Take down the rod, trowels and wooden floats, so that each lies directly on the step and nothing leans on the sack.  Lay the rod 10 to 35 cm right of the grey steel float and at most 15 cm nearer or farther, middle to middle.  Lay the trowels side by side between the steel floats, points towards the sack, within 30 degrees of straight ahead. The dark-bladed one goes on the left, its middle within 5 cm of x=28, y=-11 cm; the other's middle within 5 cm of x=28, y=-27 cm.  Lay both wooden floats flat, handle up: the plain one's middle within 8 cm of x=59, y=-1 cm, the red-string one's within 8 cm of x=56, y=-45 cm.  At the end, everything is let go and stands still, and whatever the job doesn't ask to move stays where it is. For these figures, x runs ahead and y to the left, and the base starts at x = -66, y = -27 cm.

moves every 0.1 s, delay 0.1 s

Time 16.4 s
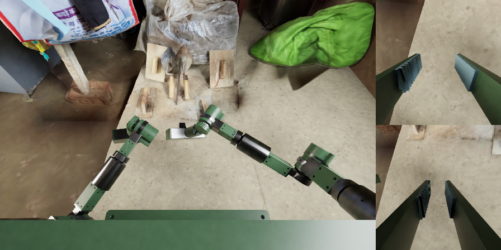C554 R486685366466585540594528521024e587630299 L433687361471591531594520528055e421647268 E500554

B518505497
B519505497
B519505497
B519505497
B519505497
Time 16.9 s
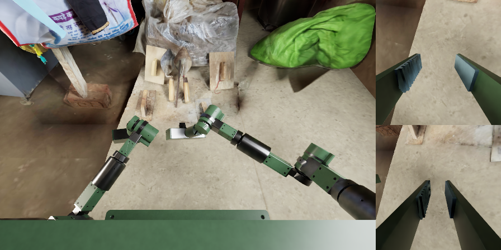C554 R487682366466585541594528520024e587626299 L434683362471591531594520527055e420644268 E500554

B518505497
B518505496
B518505497
B518505497
B519505497
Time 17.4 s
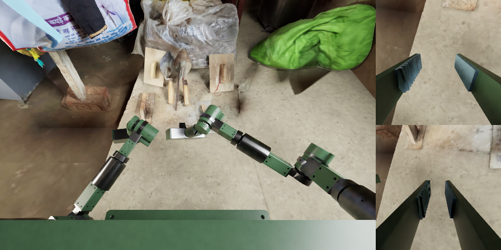C555 R486687364466585540594528521024e586631298 L432688360471591531594520528055e420649266 E500554

B519506497
B519506497
B519506497
B518505497
B518505497
